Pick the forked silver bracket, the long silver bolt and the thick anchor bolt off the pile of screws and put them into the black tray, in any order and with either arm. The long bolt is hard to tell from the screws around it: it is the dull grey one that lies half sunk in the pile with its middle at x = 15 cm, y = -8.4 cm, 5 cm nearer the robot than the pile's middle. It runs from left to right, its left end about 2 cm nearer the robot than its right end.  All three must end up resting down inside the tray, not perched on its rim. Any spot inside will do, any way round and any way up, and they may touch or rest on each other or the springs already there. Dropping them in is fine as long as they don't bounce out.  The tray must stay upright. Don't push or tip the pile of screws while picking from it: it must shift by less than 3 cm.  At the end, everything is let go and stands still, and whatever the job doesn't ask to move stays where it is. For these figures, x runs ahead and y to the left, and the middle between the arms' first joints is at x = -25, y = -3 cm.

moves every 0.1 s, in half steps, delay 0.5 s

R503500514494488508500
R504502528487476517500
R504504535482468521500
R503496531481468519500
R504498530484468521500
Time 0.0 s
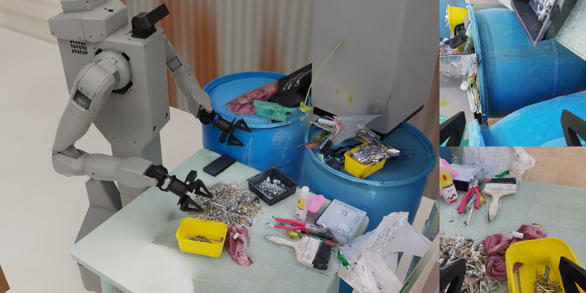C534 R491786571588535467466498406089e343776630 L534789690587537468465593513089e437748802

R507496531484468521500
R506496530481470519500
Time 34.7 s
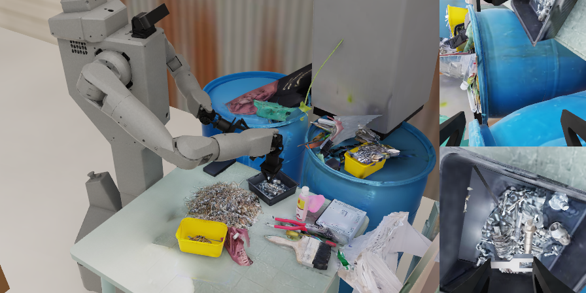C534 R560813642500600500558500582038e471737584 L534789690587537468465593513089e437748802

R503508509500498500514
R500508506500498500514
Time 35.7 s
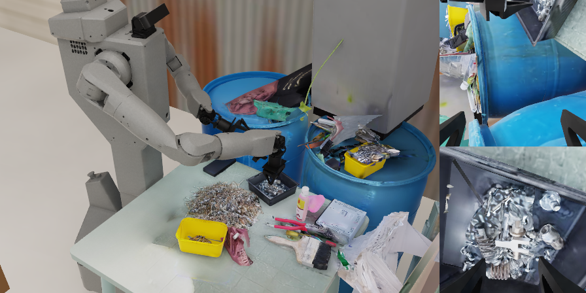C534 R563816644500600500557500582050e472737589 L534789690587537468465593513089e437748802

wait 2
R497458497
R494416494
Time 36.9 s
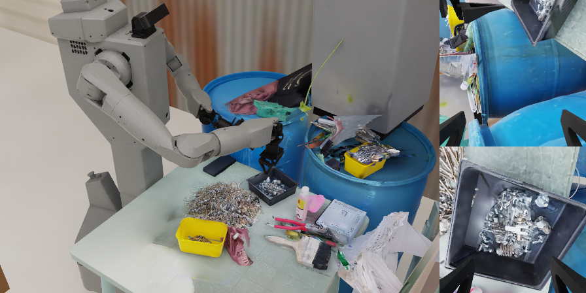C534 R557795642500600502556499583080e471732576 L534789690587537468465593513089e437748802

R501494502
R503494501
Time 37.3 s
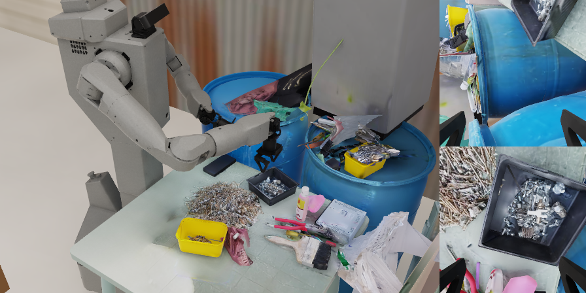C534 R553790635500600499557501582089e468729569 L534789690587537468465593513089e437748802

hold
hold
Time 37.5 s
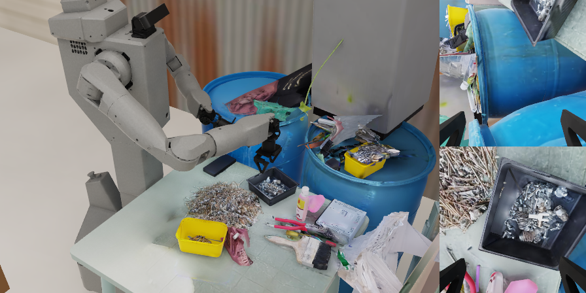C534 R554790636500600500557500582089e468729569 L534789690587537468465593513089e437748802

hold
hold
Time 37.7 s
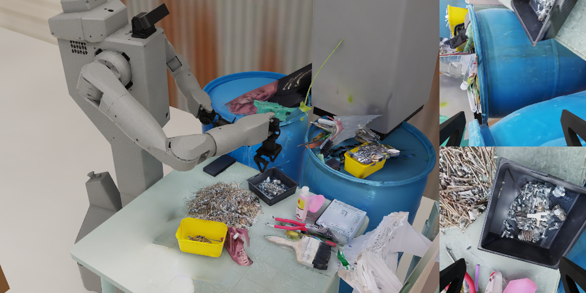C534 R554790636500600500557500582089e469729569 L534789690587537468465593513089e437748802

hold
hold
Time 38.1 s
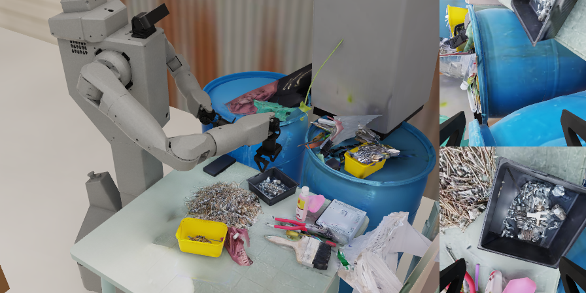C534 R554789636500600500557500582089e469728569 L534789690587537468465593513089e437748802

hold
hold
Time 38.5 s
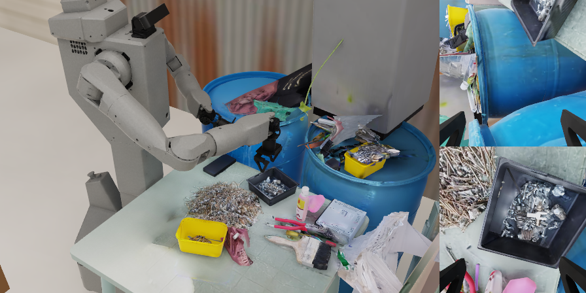C534 R554789636500600500557500582089e469728569 L534789690587537468465593513089e437748802

hold
hold
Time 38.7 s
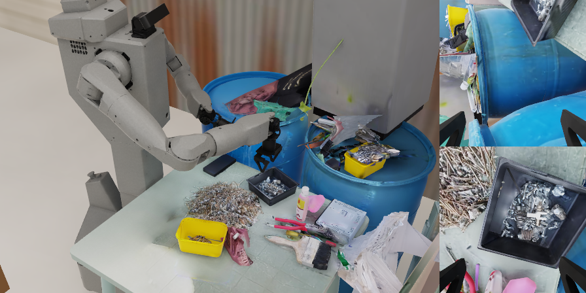C534 R554789636500600500557500582089e469728569 L534789690587537468465593513089e437748802

hold
hold
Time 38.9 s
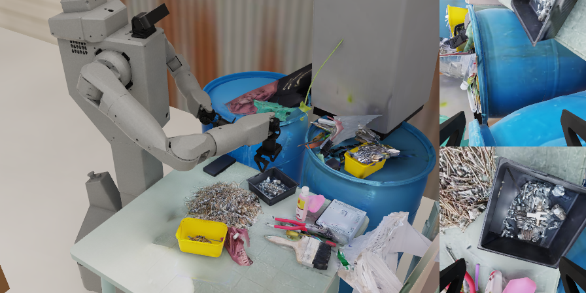C534 R554789636500600500557500582089e469728569 L534789690587537468465593513089e437748802

done
